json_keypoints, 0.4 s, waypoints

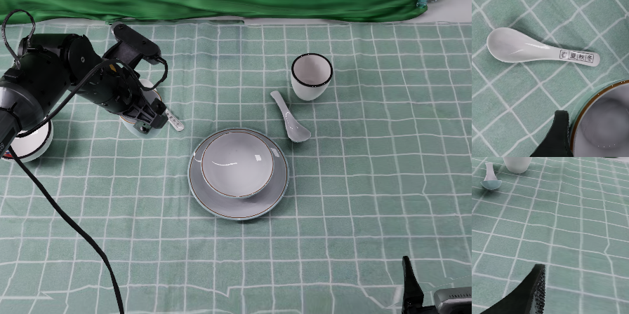R 171 -284 134, 93 5 -37, 12 -98 17, 99. L 409 160 134, 28 -24 -93, -62 -78 2, 71. Camera 22 1 761, 43 1 -90, 3 -100 0
{"right": {"points": [60.0, -290.4, 178.5, 164.0, -226.5, 123.7, 178.3, -342.5, 143.8]}, "left": {"points": [374.6, 189.5, 245.5, 380.5, 124.7, 134.9, 436.7, 196.0, 133.4]}}

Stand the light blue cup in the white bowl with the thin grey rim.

{"left": {"points": [341.1, 73.6, 242.2, 345.5, 22.2, 131.1, 386.7, 50.7, 130.8]}}
